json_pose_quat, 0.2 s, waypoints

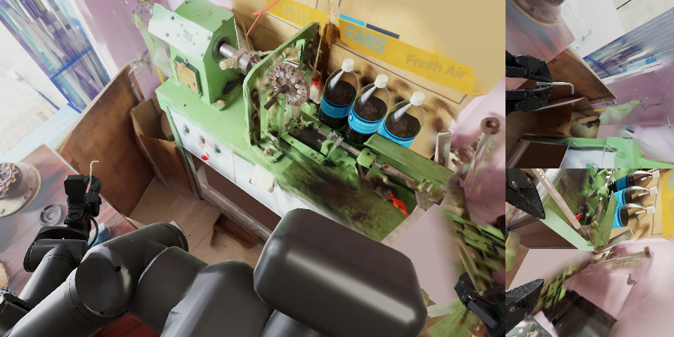R 378 -333 306, 79 23 -57, 27 -96 0, 95. L 170 737 104, 62 64 -46, 61 -76 -24, 5. Camera -17 32 1067, 43 24 -87, 49 -87 0
{"right": {"position": [0.378, -0.333, 0.306], "rotation": [0.065, -0.877, -0.122, -0.460], "gripper": 0.095}, "left": {"position": [0.170, 0.737, 0.104], "rotation": [0.266, -0.823, -0.226, -0.448], "gripper": 0.005}}

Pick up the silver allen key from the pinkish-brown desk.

{"left": {"position": [0.251, 0.685, 0.176], "rotation": [0.266, -0.816, -0.063, -0.509], "gripper": 0.000}}
